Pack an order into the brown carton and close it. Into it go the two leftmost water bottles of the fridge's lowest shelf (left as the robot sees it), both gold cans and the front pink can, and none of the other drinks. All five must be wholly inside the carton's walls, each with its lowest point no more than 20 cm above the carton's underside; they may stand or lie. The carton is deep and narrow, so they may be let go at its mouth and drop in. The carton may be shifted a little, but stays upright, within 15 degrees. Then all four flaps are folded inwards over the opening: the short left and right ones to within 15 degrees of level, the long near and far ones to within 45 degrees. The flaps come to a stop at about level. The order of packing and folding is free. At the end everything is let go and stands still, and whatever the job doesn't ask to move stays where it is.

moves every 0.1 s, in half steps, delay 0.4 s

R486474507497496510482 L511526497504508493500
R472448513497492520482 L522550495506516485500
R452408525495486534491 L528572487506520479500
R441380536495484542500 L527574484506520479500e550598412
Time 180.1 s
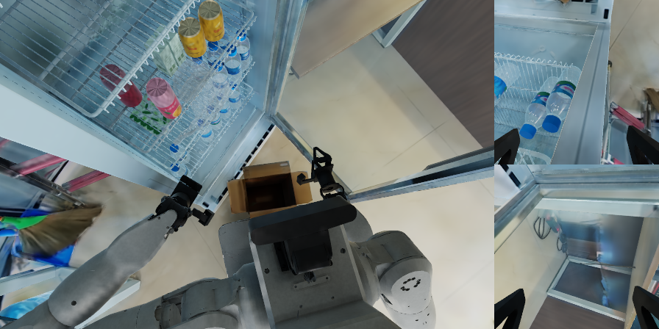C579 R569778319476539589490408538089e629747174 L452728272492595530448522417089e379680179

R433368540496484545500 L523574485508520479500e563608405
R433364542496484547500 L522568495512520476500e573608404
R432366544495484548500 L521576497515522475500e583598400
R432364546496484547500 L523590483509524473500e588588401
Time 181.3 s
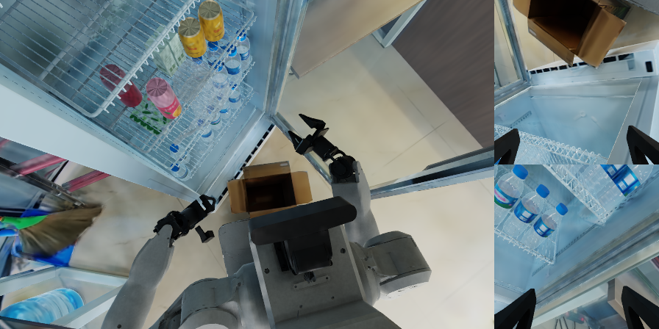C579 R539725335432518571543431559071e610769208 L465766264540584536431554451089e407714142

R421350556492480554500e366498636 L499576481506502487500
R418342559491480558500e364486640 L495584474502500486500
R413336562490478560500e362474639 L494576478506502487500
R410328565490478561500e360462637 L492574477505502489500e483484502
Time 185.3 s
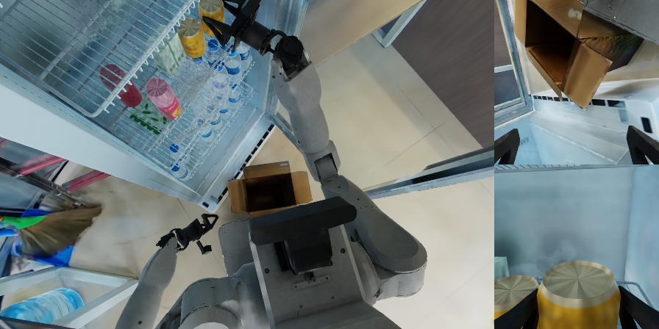C579 R478647378413481545546501589062e562744299 L465805252562568540444574462089e414716136

R499488496
R499488496
R501492498
R501494498
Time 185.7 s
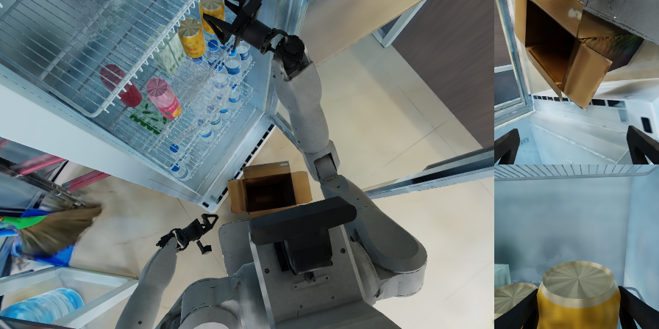C579 R478646378413480545546501589062e561744299 L465805252562568540444574462089e414716136

R502496499
hold
hold
hold
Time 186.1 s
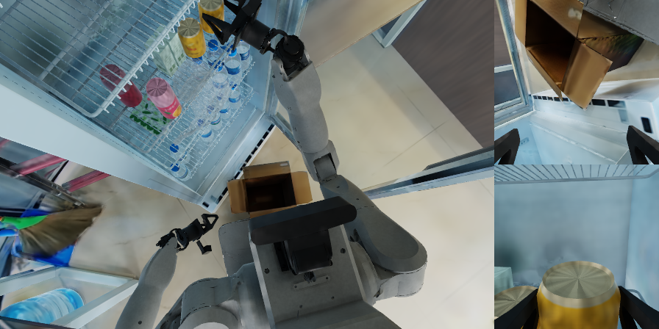C579 R478645377413479545545501589062e561744299 L465805252562568540444574462089e414716136

hold
R528498481504500507490
R553498462507500512490
R583502444511500520490
R589516439511500522490e556562438
R592524433510500523490e558566429
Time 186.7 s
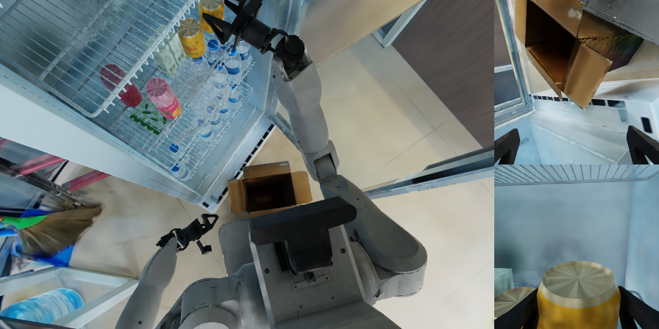C579 R478644376413477544545501589062e561745298 L465805252562568540444574462089e414716136

R592528435511500522490
R572566439504502509490
R547604440497502497490
R523630446492502490490e563560380
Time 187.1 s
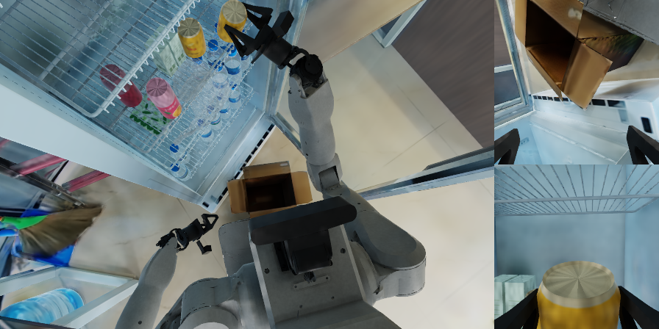C579 R494641365418460541545500589062e567753290 L465805252562568540444574462089e414716136

R514606464492502490490e548544405
R511610468492504490490e549538403
R507580475494502492490
R506588470494502490490
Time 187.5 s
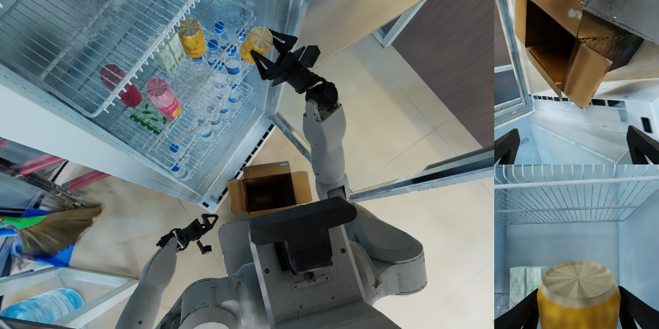C579 R507650354422453541547501589062e576763274 L465805252562568540444574462089e414716136

R504570476496502493490
R506584469494502490490
R504574478494500492490
R506586470494500490490
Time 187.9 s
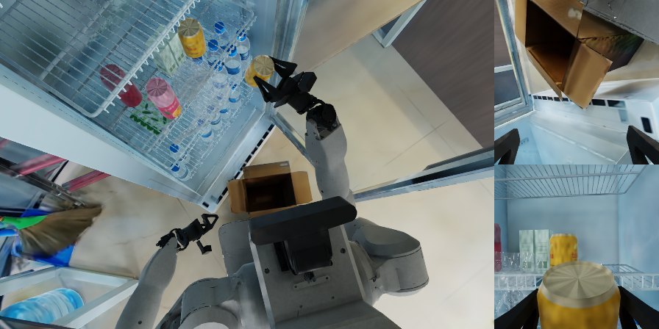C579 R509667349421459545549502587062e584770258 L465805252562568540444574462089e414716136

R502572476494500492490
R506586469494502490490e530506417
R503572474496500493490e520504431
R505584466494502492490
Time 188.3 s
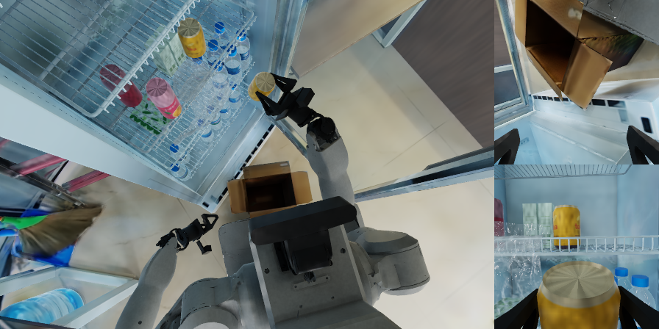C579 R511680344420463548551502586062e591773245 L465805252562568540444574462089e414716136

R503570474493500494490
R505586466494502492490
R503568474494500492490
R505590466492502492490
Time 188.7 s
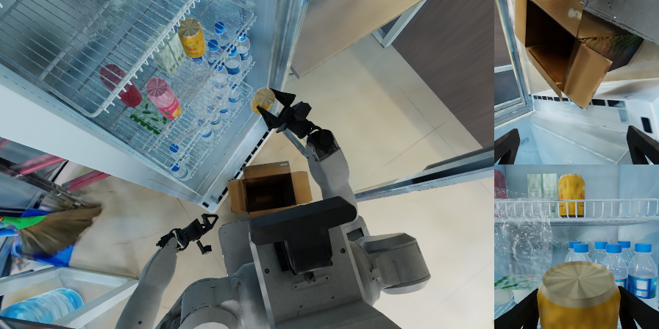C579 R513694339419469550552501585062e597773233 L465805252562568540444574462089e414716136

R503568474494500492490
R506592462492502490490
R505622452491502487490
R508644440489502487490
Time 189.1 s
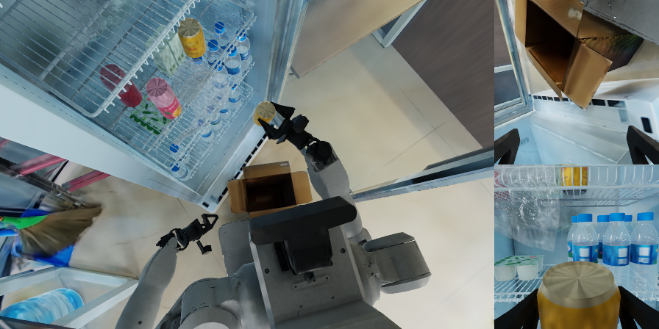C579 R514707335419473552554502584062e602773220 L465805252562568540444574462089e414716136

R505660435486502484490e532464388
R509652436487504486490e523462398
R507640436489502489490
R503638433489502489490
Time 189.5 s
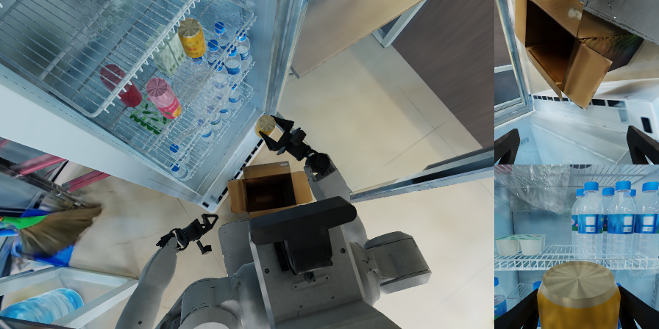C579 R515723328419478554555500583062e607769208 L465805252562568540444574462089e414716136

R503640433489502487490
R503638433489502487490
R502638432489502487490
R502636430489502487490e495474449
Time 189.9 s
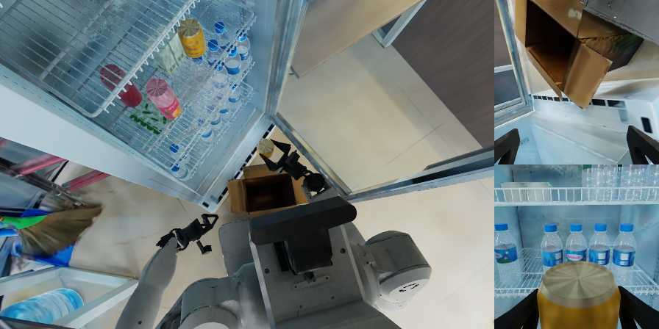C579 R517751316419490557557501582062e613763190 L465805252562568540444574462089e414716136

R502636430489502487490e491476454
R502636430489504489490
R501638434489504489490
R501638440489504489490
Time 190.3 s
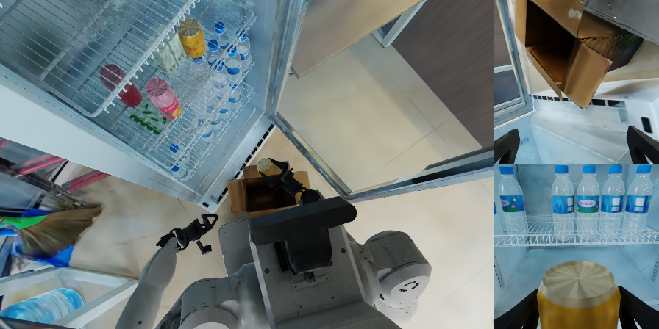C579 R518777305419500559559500581062e615757180 L465805252562568540444574462089e414716136

R499636456494502492490
R496632468
R495606486
R498580499
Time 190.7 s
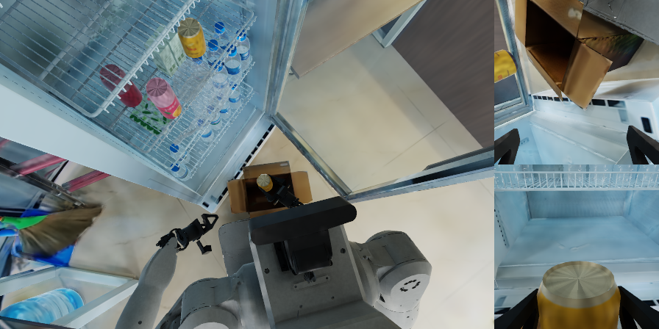C579 R519803293422510561561500579062e612755174 L465805252562568540444574462089e414716136

R496536501500500500515
R496512499498500499515
R495498495500498500512
R499508489
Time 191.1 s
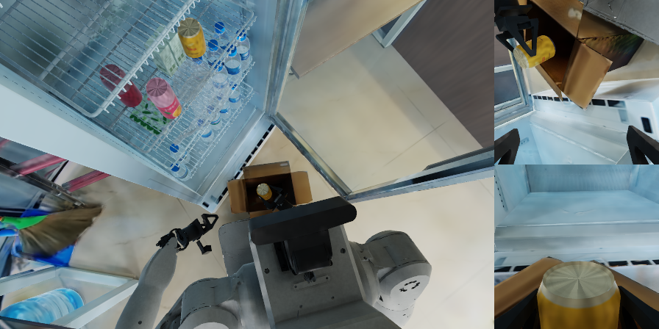C579 R519826287422513561562500579062e608757176 L465805252562568540444574462089e414716136

R499510489
R499512487
R501508490
R502506494
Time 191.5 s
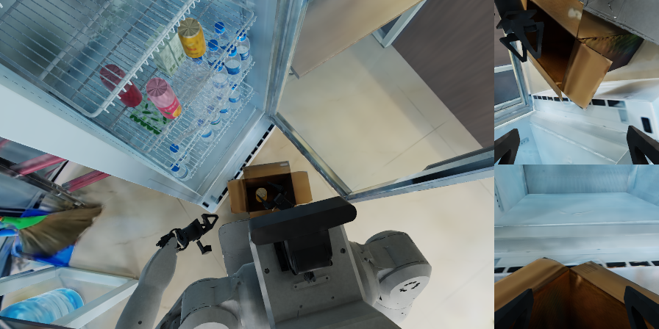C579 R519827289422511562562499578075e607759179 L465805252562568540444574462089e414716136

R501504496
hold
R496466507501500502500
R491428518502498507500
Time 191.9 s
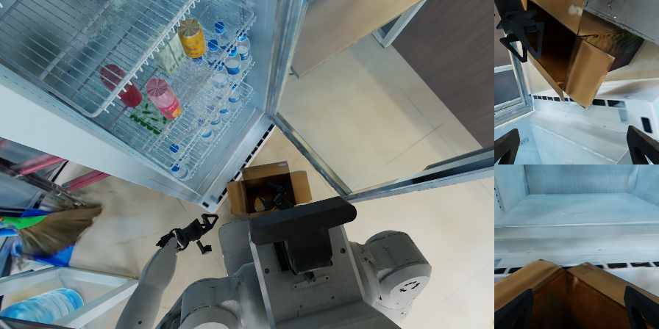C579 R518827289422511562562499578075e607759178 L465805252562568540444574462089e414716136

R485384531506496510500
R485364541508498510500
R480356544508498510500
R476356543508496510500
R476360543508496510500
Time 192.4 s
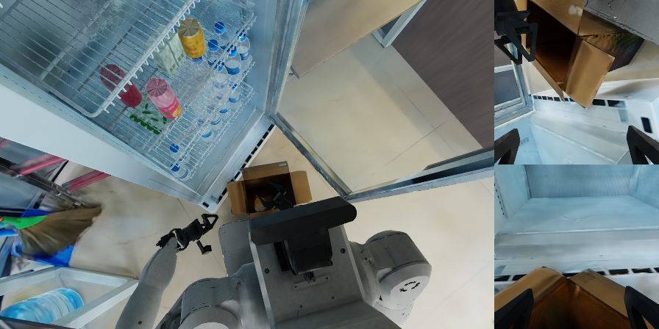C579 R517820290421510561561501579075e608758177 L465805252562568540444574462089e414716136

R477360546510496511500
R475354549510496511500
R474352551510496511500
R475352553509498513500e463526538
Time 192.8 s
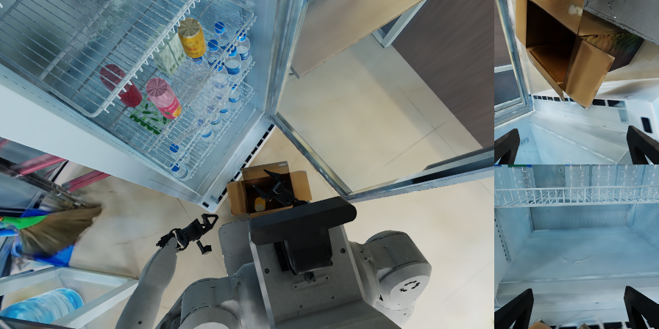C579 R512793298420502560560502580075e609758178 L465805252562568540444574462089e414716136

R475354553509498513500e455530544
R475352553508498510500
R477350556508498510500
R479348556510496511500
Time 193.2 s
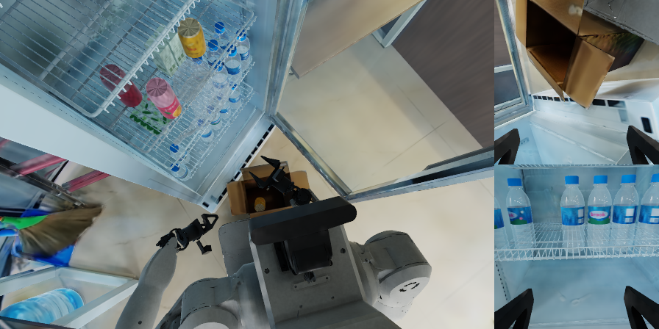C579 R508766307418495557557502582075e607761183 L465805252562568540444574462089e414716136

R480350559510496511500
R480350559511496513500
R482348559512494516500
R480348559512494518500
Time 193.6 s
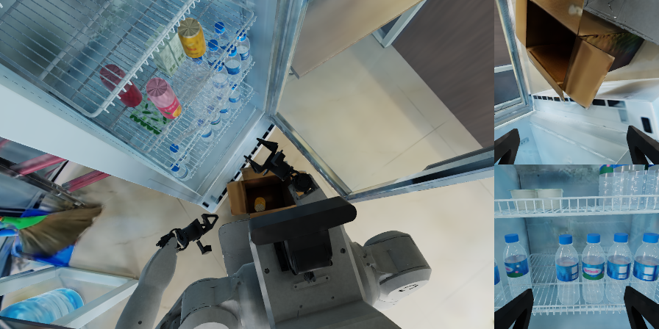C579 R503740317418488555555503583075e599767194 L465805252562568540444574462089e414716136

R482344561512494518500
R481336563512492518500e433504652
R481330565514492518500e435494667
R481322572514492516500e433482681
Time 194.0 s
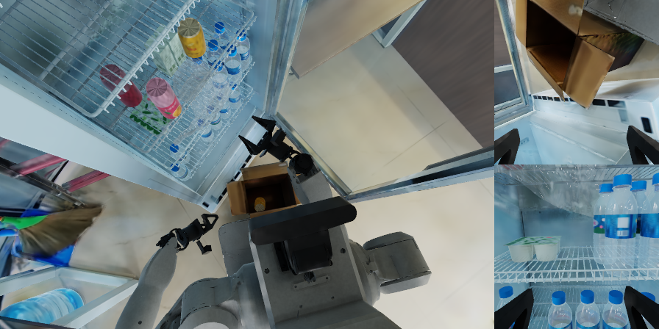C579 R499714328417479551552503585075e589772212 L465805252562568540444574462089e414716136

R481312580512492518500e426468691
R479302579514492518500e425454697
R478294581514492518500e424440701
R482312574512492518500e439438684
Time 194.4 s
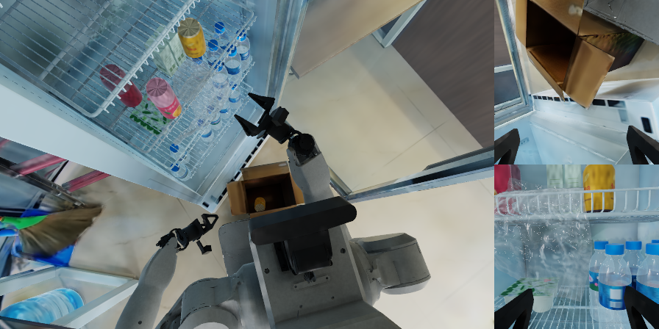C579 R496690336417468546548502588075e579774233 L465805252562568540444574462089e414716136

R485330564510494515500e449436667
R490368547510496511500e465448625
R494408530506498508500e475462585
R498450514505498503500e486480544
